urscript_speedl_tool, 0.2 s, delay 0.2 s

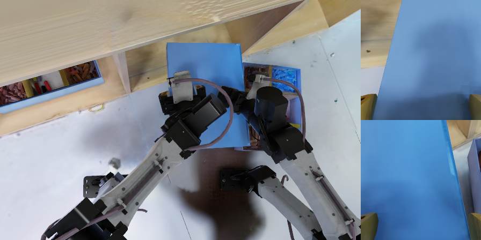R 294 654 165, -15 71 69, 97 24 -4, 76. L 122 657 156, 3 71 70, 96 -23 19, 77. Camera 784, 18 98 10, 98 -18 0

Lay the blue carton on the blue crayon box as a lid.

speedl(in_tool([0.007, 0.095, -0.035, -0.02, 0.03, 0.03]), a=5) # right
rq_move(48) # right
speedl(in_tool([-0.038, 0.095, 0.013, -0.03, -0.04, 0.04]), a=5) # left
rq_move(49) # left
